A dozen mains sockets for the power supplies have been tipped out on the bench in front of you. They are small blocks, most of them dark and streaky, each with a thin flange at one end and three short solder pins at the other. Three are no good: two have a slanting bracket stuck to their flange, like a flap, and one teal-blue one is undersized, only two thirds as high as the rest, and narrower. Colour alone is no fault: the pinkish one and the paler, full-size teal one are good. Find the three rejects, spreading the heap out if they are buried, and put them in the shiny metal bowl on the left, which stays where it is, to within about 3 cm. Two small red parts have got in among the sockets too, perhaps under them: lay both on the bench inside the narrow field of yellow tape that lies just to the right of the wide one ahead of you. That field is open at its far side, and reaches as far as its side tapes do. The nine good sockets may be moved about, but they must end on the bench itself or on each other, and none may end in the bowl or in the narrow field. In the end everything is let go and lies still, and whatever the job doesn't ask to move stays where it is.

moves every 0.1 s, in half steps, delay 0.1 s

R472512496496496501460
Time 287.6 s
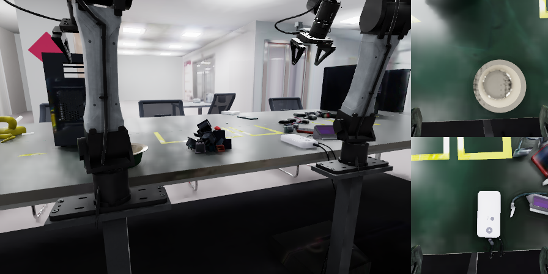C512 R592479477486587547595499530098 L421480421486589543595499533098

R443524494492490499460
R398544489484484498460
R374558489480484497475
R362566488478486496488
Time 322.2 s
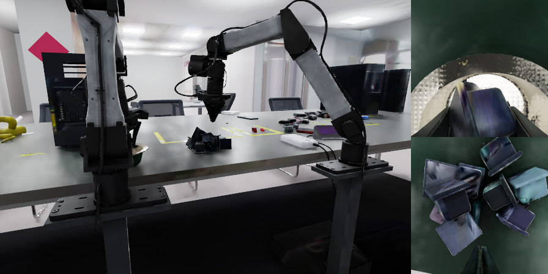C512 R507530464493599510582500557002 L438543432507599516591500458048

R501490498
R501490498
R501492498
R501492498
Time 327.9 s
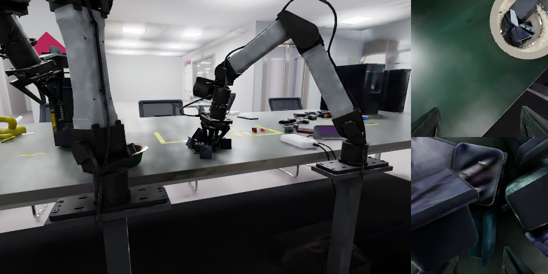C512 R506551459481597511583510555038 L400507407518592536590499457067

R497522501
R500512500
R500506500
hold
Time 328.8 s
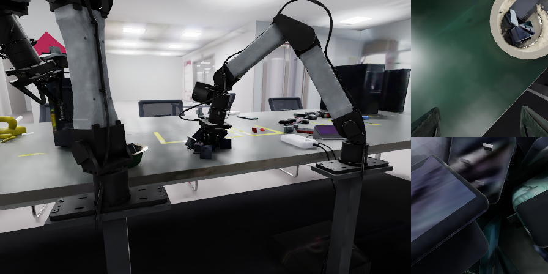C512 R505554459481598511583510555024 L400507407518592536590499457067

R500502500500500500478
R500502500501500498478
R516484497
R532468493
R533426486
R529382485
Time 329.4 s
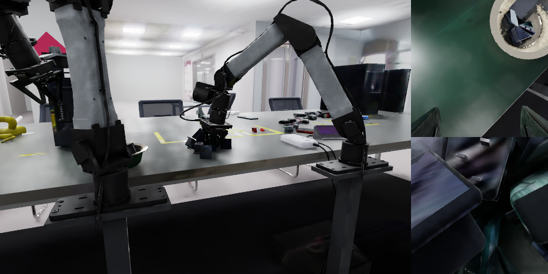C512 R507554458483598510583509555023 L400507407518592536590499457067

R480346474497518520490
R429318466494538540490
R383350443487550548490
R360394415481554546490
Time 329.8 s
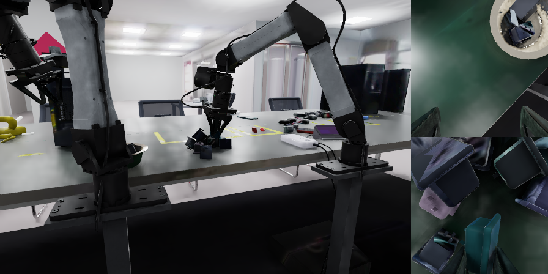C512 R507538454482598508588512547023 L400507407518592536590499457067

R353442402474556542490
R348478402470558536490
R353496406467560533490
R352492408467560533490
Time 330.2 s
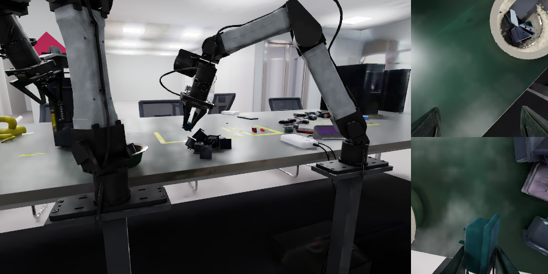C512 R482532439464593505591533523023 L400507407518592536590499457067

R350482409467560533490
R349476411469560533490
R368482429474556531490
R389486443477550528490
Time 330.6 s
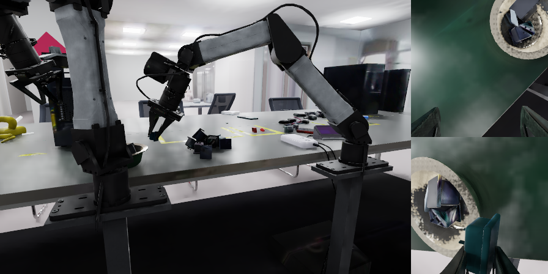C512 R458536423453588503588547494023 L400507407518592536590499457067

R413502471485536518490
R426516492491524514490
R456522503497514508490
R480522503499508504490
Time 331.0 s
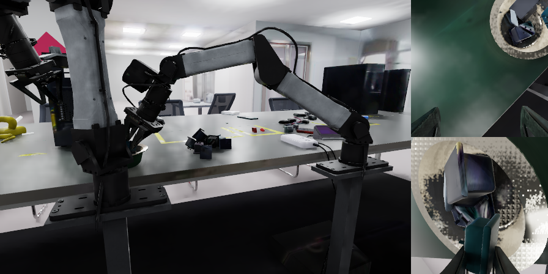C512 R444542417447585504582552476023 L400507407518592536590499457067

R487496502500506506490
R487476500501504509490
R494476500502504507490
R496478499502502505490
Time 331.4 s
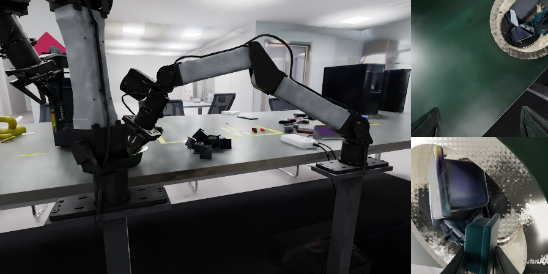C512 R442546418447584505581553474023 L400507407518592536590499457067

R499480497
R499478497
R499478497
R499478497
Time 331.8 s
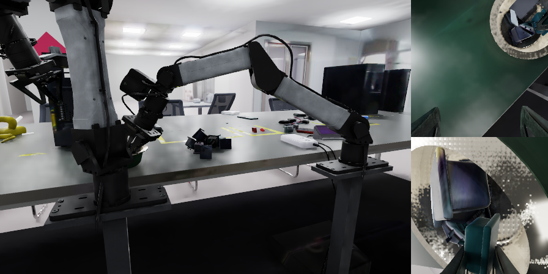C512 R442546418446584506580553474023 L400507407518592536590499457067

R497478497
R498480495
R497478497
R498480499
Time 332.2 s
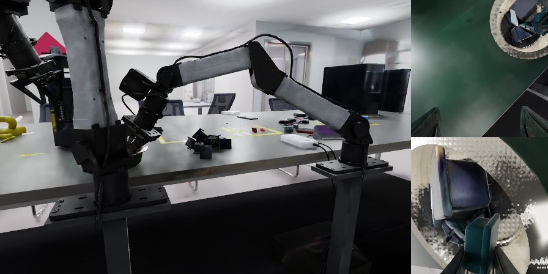C512 R442546418446584506580553474023 L400507407518592536590499457067

R497480501
R497480501
R497484501
R497488501
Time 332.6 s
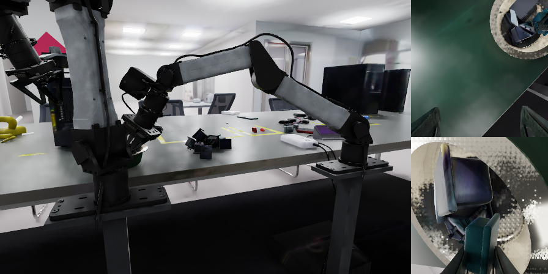C512 R442545418446584506580554474023 L400507407518592536590499457067

R498494499
hold
hold
R495496502499500502527
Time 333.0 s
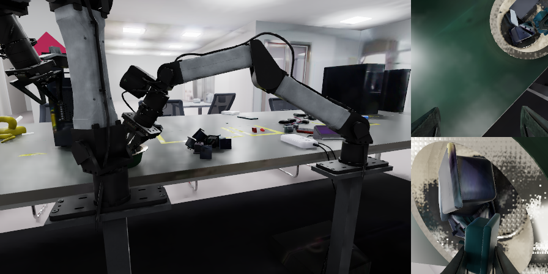C512 R442544418445584506580554474023 L400507407518592536590499457067

R493494502499500502527
R493494502499500502520
R495500502
R497510503
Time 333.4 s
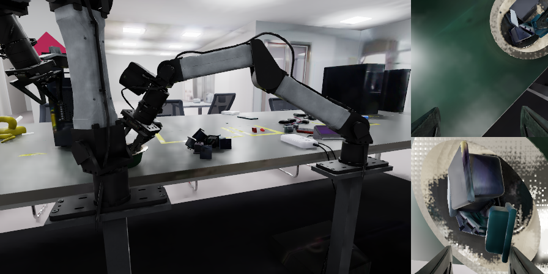C512 R441542418444583506579555474048 L400507407518592536590499457067

R497512501
R504490501
R513470500
R526446499
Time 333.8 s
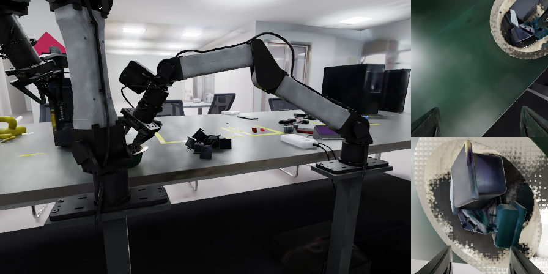C512 R442541418445583506580554474048 L400507407518592536590499457067

R533420497
R560400494
R584408490
R580436491
